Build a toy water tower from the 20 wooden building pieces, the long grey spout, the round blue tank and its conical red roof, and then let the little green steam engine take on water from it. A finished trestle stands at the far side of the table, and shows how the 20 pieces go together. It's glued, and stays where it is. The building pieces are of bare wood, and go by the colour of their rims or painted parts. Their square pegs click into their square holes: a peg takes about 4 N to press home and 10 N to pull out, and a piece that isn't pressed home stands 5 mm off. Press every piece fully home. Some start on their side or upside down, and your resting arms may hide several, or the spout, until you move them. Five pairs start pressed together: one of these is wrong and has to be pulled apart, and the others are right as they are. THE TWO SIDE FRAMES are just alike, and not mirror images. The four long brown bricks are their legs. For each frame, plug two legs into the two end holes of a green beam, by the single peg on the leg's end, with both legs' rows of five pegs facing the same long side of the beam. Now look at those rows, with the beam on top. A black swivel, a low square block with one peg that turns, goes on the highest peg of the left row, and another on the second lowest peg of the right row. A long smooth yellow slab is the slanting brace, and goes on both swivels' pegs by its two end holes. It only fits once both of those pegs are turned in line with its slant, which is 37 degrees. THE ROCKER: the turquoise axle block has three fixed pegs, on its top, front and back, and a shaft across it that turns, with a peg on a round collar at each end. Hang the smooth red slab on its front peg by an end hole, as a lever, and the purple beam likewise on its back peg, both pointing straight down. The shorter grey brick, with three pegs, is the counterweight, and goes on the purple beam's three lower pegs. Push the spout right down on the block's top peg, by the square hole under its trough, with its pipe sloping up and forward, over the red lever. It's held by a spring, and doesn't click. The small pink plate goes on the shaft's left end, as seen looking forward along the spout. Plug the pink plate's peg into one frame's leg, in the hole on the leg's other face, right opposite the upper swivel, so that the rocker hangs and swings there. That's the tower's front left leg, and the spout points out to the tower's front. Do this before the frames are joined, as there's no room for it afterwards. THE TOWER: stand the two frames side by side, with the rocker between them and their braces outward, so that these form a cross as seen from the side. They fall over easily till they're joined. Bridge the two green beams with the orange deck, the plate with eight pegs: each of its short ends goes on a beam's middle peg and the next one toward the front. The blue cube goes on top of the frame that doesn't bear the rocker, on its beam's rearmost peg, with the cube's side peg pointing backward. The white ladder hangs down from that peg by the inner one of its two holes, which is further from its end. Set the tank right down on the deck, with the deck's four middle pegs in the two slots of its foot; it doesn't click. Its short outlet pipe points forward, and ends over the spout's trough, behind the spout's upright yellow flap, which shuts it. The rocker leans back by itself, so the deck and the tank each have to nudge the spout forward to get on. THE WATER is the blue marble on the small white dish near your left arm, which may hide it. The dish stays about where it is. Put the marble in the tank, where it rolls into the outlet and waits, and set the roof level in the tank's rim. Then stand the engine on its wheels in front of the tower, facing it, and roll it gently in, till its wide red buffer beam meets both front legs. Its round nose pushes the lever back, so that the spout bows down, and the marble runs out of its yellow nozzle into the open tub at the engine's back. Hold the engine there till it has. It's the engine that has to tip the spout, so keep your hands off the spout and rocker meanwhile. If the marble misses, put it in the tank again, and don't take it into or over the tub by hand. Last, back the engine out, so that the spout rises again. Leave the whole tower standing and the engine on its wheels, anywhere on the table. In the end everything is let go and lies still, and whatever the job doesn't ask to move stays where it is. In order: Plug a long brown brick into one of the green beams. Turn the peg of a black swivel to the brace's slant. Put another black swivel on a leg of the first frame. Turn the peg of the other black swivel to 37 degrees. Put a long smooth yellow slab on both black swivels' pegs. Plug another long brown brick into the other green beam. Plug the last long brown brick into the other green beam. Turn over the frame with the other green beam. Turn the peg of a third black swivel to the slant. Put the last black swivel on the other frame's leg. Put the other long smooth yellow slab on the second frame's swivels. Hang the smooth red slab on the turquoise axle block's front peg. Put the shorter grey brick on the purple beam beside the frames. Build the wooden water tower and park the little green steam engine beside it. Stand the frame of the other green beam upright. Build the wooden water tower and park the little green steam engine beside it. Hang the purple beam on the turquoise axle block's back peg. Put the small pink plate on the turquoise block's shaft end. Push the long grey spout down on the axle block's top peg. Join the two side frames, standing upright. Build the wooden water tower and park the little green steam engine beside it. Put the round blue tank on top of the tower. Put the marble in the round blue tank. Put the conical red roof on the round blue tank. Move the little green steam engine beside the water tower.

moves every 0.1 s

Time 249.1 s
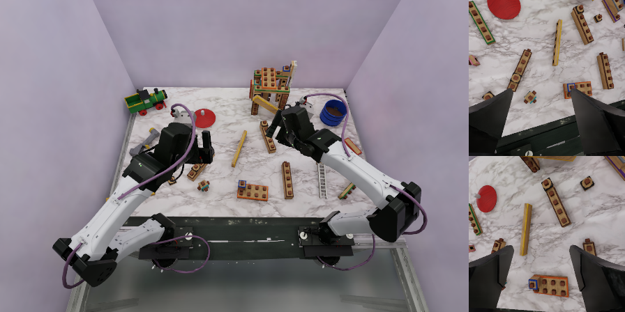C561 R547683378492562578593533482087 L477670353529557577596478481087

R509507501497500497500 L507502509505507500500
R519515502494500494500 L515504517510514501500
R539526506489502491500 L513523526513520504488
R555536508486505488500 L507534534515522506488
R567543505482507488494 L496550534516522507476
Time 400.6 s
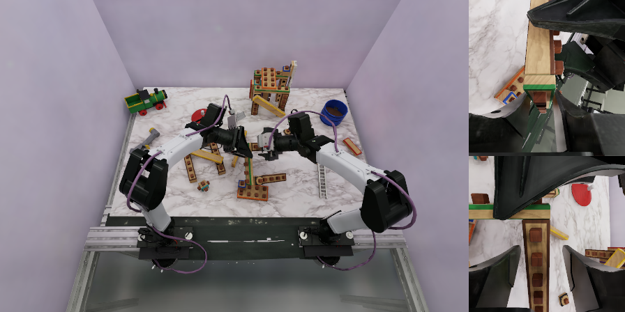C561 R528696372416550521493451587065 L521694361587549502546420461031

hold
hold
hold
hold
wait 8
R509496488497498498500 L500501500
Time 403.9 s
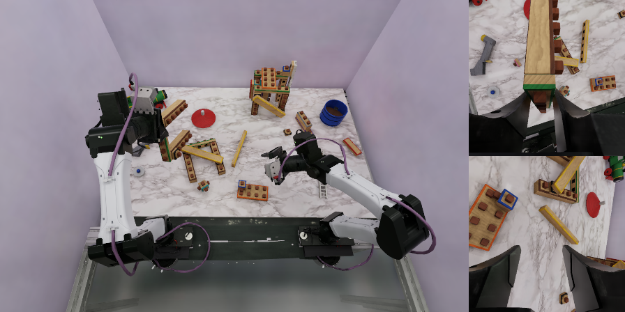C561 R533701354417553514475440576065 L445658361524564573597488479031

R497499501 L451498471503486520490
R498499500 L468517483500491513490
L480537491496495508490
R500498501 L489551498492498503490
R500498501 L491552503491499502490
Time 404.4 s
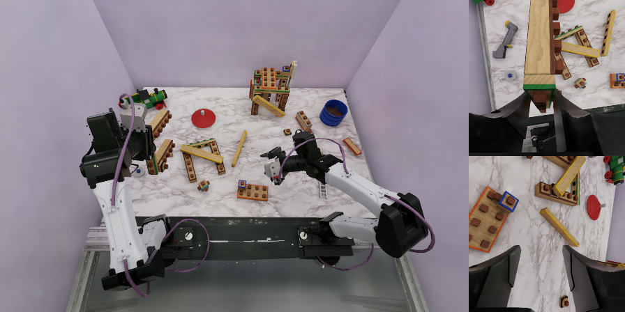C561 R532702354416553512474440576065 L438663350511565575599498487031

R500498502 L490534509494499502490
R500498502 L489520512498499503490
R500498502 L489511513500498503490
R500499502 L490511513499499503490
L491512511498499503490
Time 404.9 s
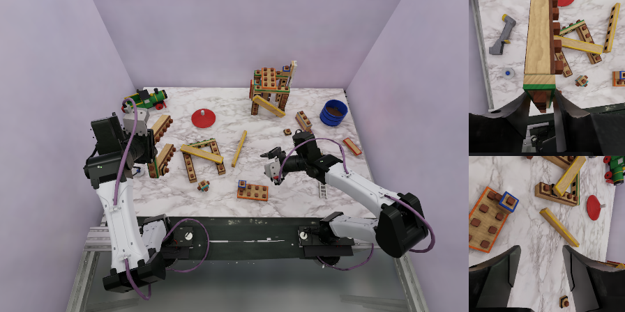C561 R532702354416553512474440576065 L438666350511566575599498487031

L491514511498499503490
R500498501 L491513510497499502490
R500498501 L493510508498499502490
R500498501 L495504505
R500498501 L498501501
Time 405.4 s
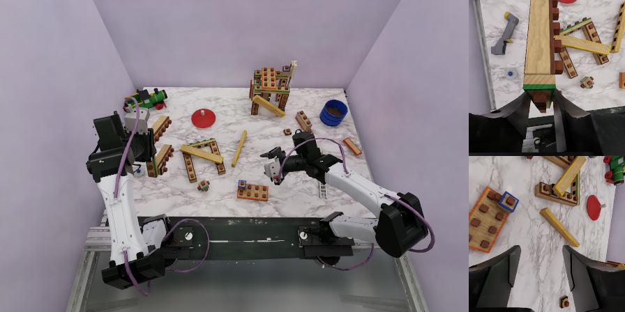C561 R532702354416553512474440576065 L435670353509568573599500488031

L500499499
L501499498
L501500498
L501500498
L501500498
L501500498
L501500498
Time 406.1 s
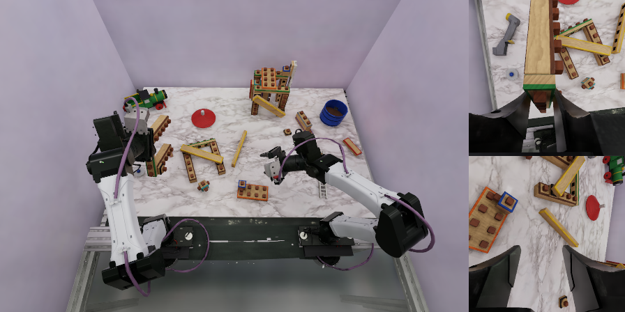C561 R532701354416552512474440576065 L435670353509567574599500488031

hold
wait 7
L511496510501502494490
L520490521504504488490
L536486535504508481490
L550481547505512476490
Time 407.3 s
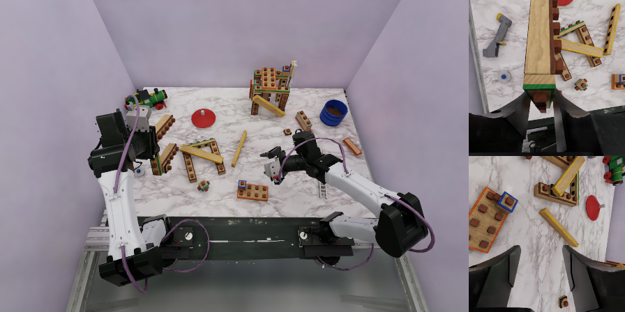C561 R532701354416552512474440576065 L440671356517568572599491485031

L564475554506515473490
L571468556507517471490
L577469552506517470490
L581473548505518470490
L584485538501518471490
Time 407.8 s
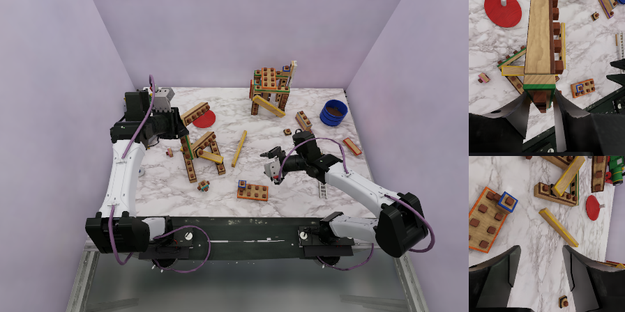C561 R532701354416552512474440576065 L464671374550560563587462468031

L585494531499519471490
L584506519496519473490
L582519508493519474490
L576529495489518478490
L570531488488518480490
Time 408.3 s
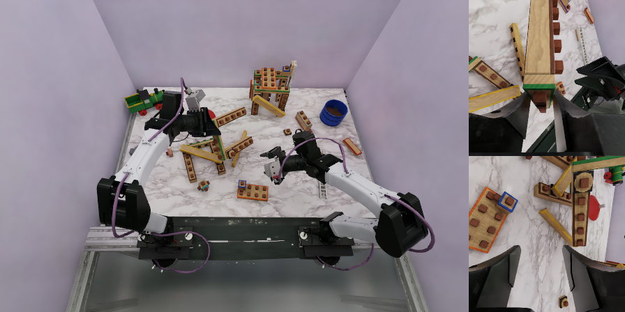C561 R532701354416552512474440576065 L492682378575551543566438458031

L558525485490515484490
L549519485492513486490
L538513486494511489490
L531509487495509491490
L522503490497507493490
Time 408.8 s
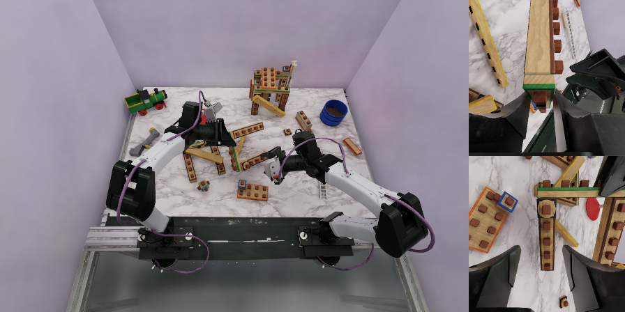C561 R532701354416552512474440576065 L505693373583547529555428459031

L515499493498505494490
L511495495499504495490
L510495495499504495490
L509497494498504496490
L509497494498504496490
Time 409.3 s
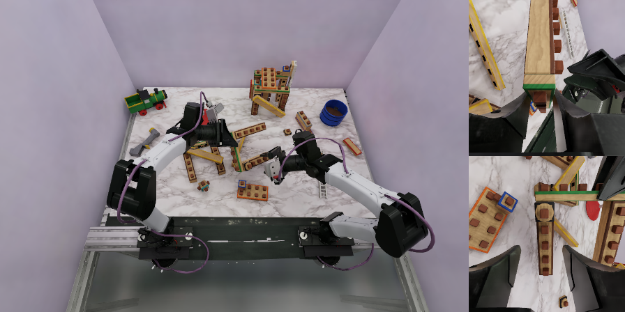C561 R532701354416552512474440576065 L507693373585545528553427458031

L508498494498504497490
L506499495498503498490
L503499497
hold
hold
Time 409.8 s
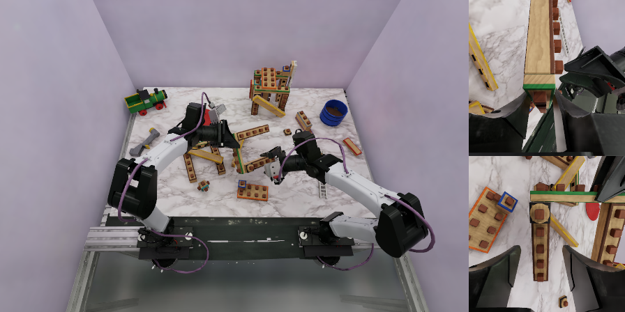C561 R532701354416552512474440576065 L509692371587543525550424458031

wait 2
R491506508502501501500
R483512516503501503500
R479521518502502502500
R478530516
R483530510498502500500
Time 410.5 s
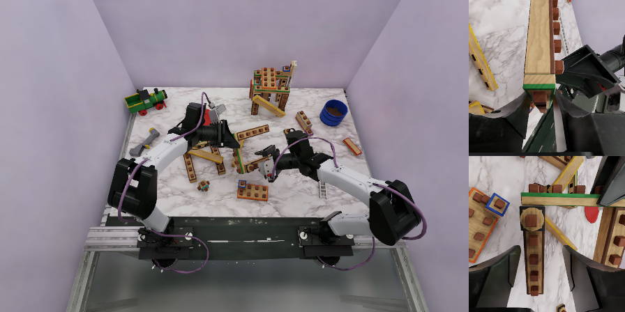C561 R527706358415551513474439575065 L509692371587543525550424458031

R488528506498501499500
R494521503
R497515501
R498511499
R499511498
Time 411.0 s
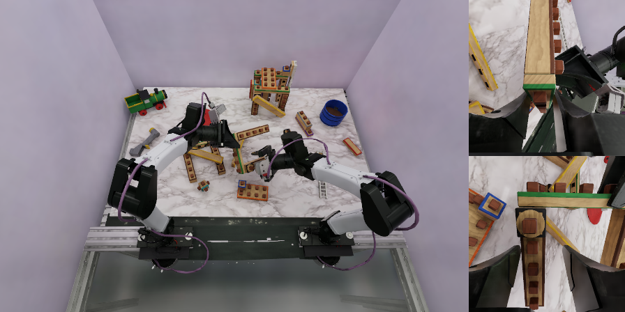C561 R525709360415551513474439575065 L509692371587543525550424458031

R500512497
R500512497
R500512497497501499500
R500508498
R500504500
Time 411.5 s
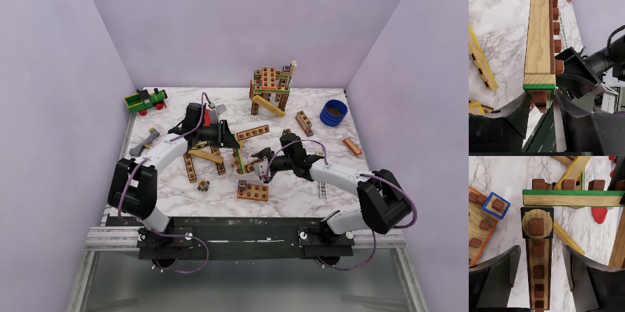C561 R525712360416552512474441576065 L509692371587544524550424458031

R500500500
L500499502
L500499502
L500499502
hold
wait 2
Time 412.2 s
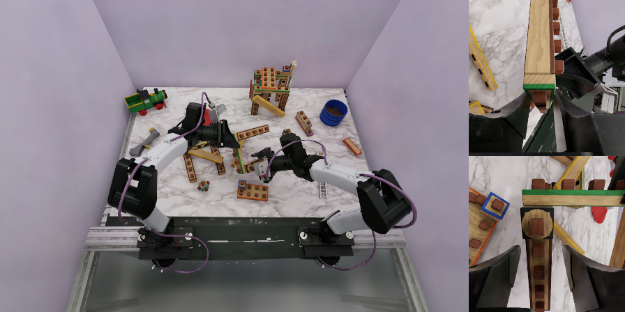C561 R525712360416552513475441576065 L509692371587544525550424458031

hold
R500500499500500500460
R500500499500500500460
R500500499500500500460
R500499500500500500470
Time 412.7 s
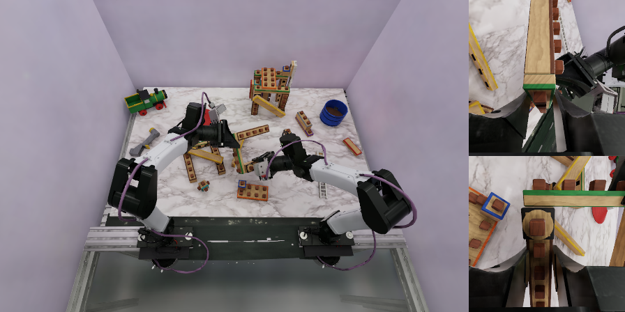C561 R525712360416552512475441576031 L509692371587544524550424458031

R501499500500500500470
R501499500500500500470
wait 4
L500500500501500500536
L500500500501500500536
L500500500501500500533
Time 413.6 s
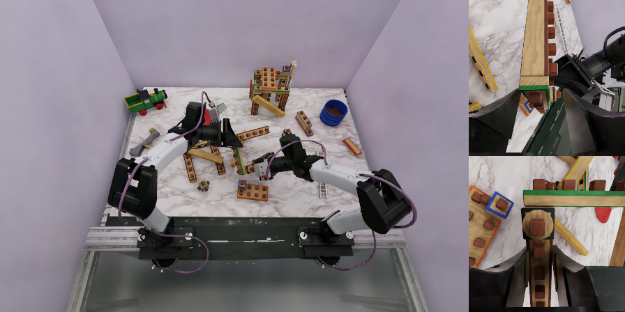C561 R525714358416554511474443578031 L509691372587543525550425457065

R498496503 L499502499
R497492506504500502490 L499504497
R496492506504500503490 L498504497
R496492506504500502490 L499504497
R496492506504500502490 L498504497
R497493505504500502490 L498504497
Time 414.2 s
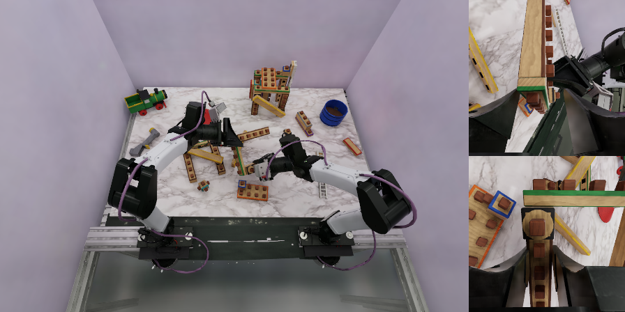C561 R525714358417554511474443578031 L509691372587542525549425457066

R497493504503500502490 L498504497
R498494503503500502490 L499504497
R498496502 L499503497
R499497501 L499503497
L499502498
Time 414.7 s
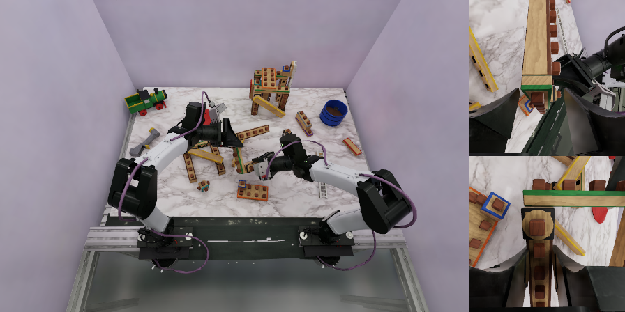C561 R525712360416552513475441576031 L509691371587543525550424457066

L499502498
L499502499
L500502499
hold
hold
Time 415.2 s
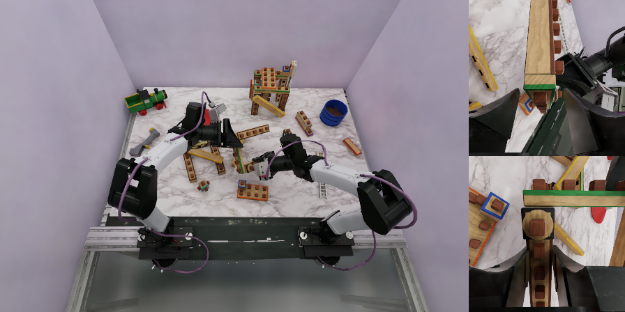C561 R525712360415552513475440576031 L509692371587543525550424458066

R500502499
hold
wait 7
R514510496486510493490 L486498498499501502500
R527518492473521486490 L473497495499502505500
R535510497466532483490 L449490499504496510500
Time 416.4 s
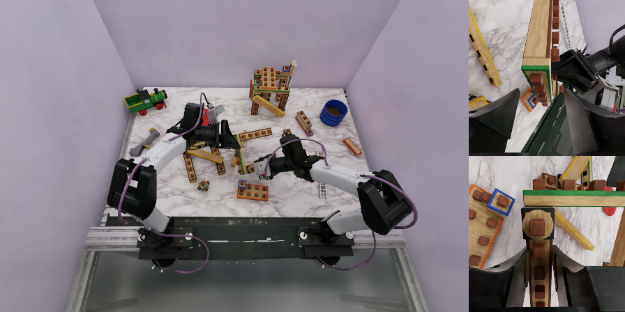C561 R528716358420558514479451585031 L505694371585547525553426459066

R538496506465539483490 L429480505511490513500
R537494516468542484490 L419477503517485517500
R537504518470543484490 L416482499520482521500
R539528516470541484490 L428494492516483521500
R540549511470539483490 L437509486509485520500
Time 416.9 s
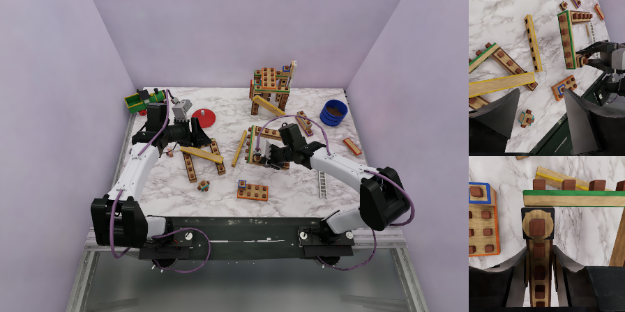C561 R537716364438575523515482597031 L476684371567551553574448457066

R534554507474531485490 L454517487503488516500
R527546507481524488490 L465516490500491512500
R519535504488516491490 L479513494498495508500
R514529501492510494490 L488509497498497505500
R508518503496506497490 L494507498497499503500
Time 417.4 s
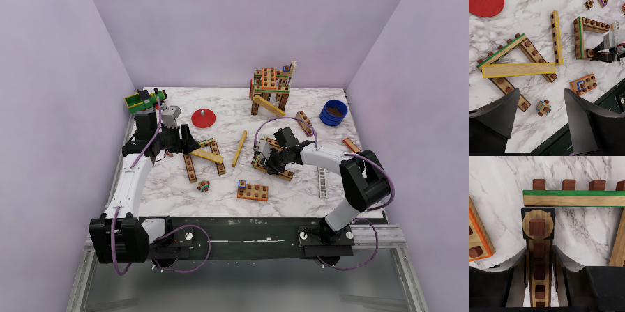C561 R544732364453586519536499593031 L466687369556556561583458462066

R506512503498504498490 L496506499497499501500
R506508502498503498490 L497505498497499501500
R506507502498502498490 L497505499
R507508500497502498490 L497504499
R508508499497502497490 L498503500
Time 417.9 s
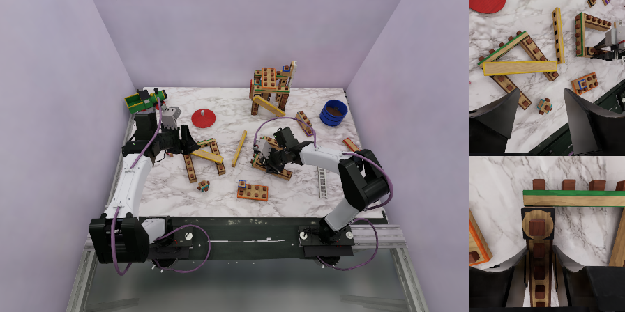C561 R543732366452585521536498593031 L465688368555558560583459463066

R508508498497502497490 L499502501
R508509498496502497490
R509509498496502497490
R508508498497502497490
R507505498498502498490
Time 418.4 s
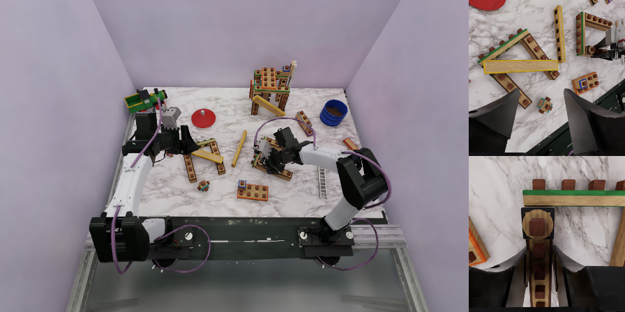C561 R544734366453586520538499593031 L465689368555559560584458464066

R504502498
R503502497
R503502497 L500498501
R502502496
R502502497 L500498501
R502501497
R502501497
R502501497
R501501497
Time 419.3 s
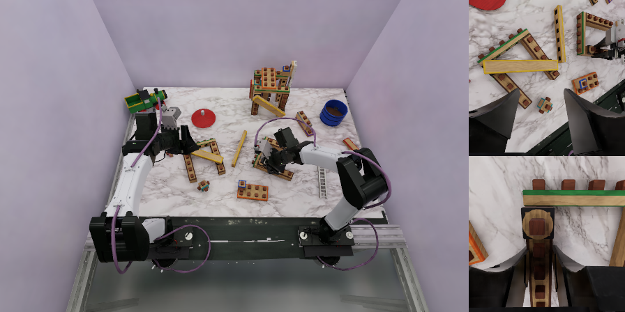C561 R545734366454586520538499592031 L465689368555559560584458464066

R501501498
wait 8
R500500499499499500535
R500500499499499500535
R500500499499499500533
hold
R497498501
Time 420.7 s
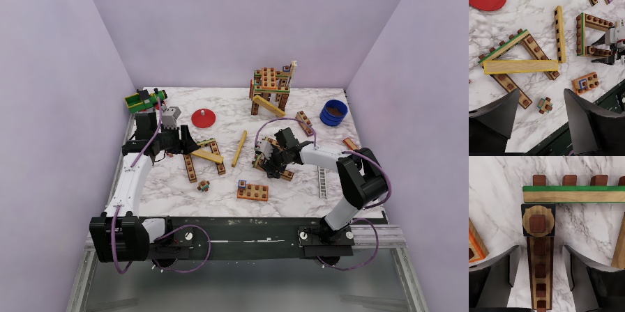C561 R546735365455587519539500592065 L465689368555559560584458464066

R497498502
R497498502
R497498502
R497498502
R497498502
R497498502
R497498502
R498498502
R498498502
R498499502
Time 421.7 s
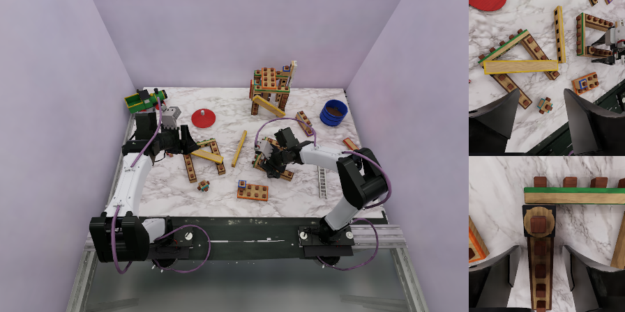C561 R546734365454587519538500593065 L465689368555559560584458464066

hold
hold
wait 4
R505494493497501497500
R510489485493501495500
R514474483490503491500
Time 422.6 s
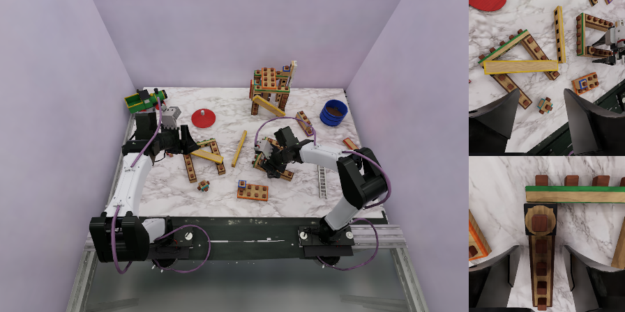C561 R546733364456588516538503592065 L465689368555559560584458464066

R518461484490505488500
R509455494489504479486
R502457500487504472486
R488468504486502466486
R483484501484501463495
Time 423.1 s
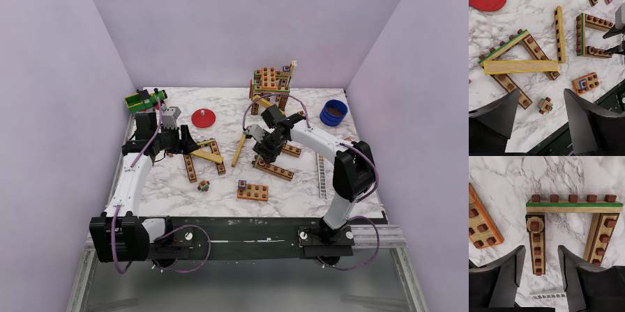C561 R539716371472596509538502592050 L465689368555559560584458464066

R488496495487501466500
R492496494491500472500
R506494490495502480500
R513493490497502486500
R517495490498503489500
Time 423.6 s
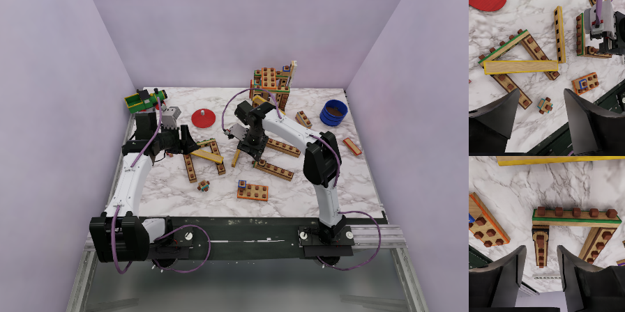C561 R532716372493600500536502593048 L465689368555559560584458464066

R515496492499502491500
R511497495500502493500
R509498496500502494500
R507498496500502496500
R504499497500501497500
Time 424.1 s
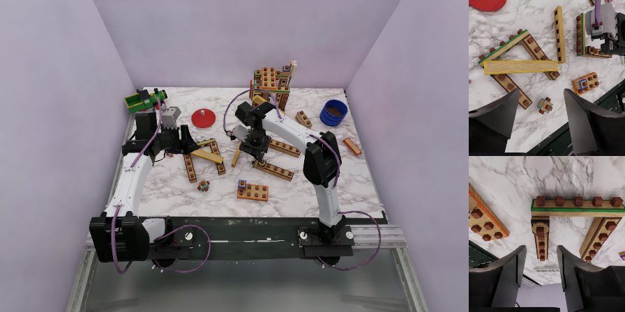C561 R535715371499600499538501592048 L465689368555559560584458464066

R501499498
hold
hold
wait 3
R498511503501500502500
R495523504502500502500
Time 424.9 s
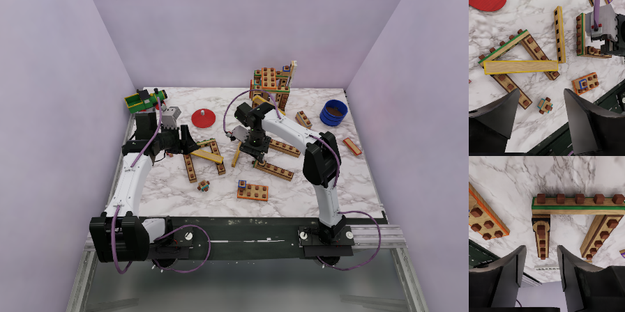C561 R535715370500600499539500592048 L465689368555559560584458464066

R497529502
R500531499500500500500
R500522499
R498514501
R498511501
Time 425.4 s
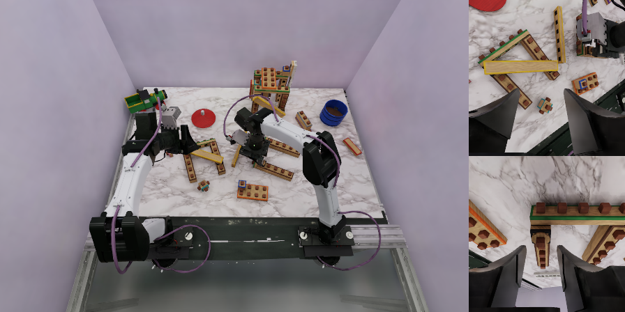C561 R535721370500600500539500592048 L465689368555559560584458464066

R499509500
R500509499
R500509499
R500508499
R500506499
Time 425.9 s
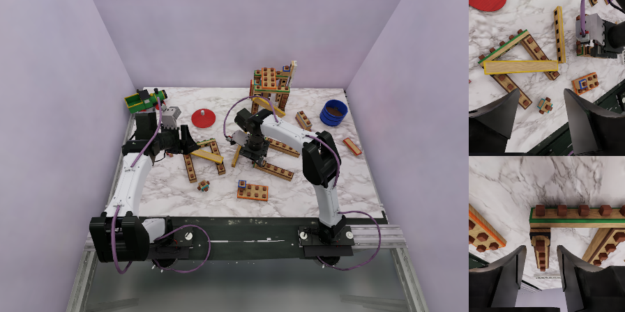C561 R535723370500600500539500592048 L465689368555559560584458464066

R500504499
R500503499
hold
hold
R500499500500500500460
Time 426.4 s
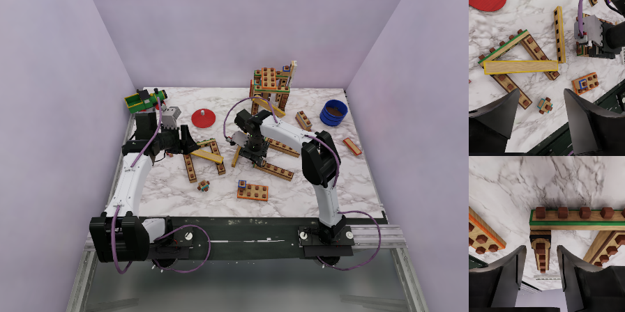C561 R535724370500600500539500592042 L465689368555559560584458464066

R500499500500500500460
R500499500500500500465
R500499500500500500489
R500499500500500500489
R500499500500500500489
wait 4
R500502500499516500490
